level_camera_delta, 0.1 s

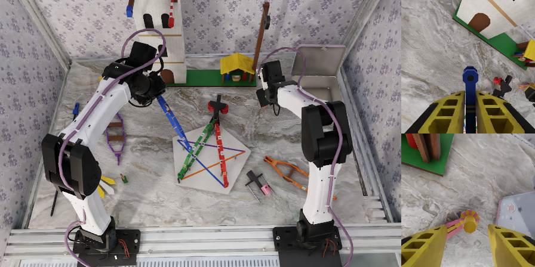R 253 903 665, 17 81 56, 93 -33 19, 50. L -157 756 574, 14 87 47, 83 -36 42, 10. Camera 953, -2 87 49, 100 2 0

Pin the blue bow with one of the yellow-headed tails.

R502504510501500500499 L500500500500500500490
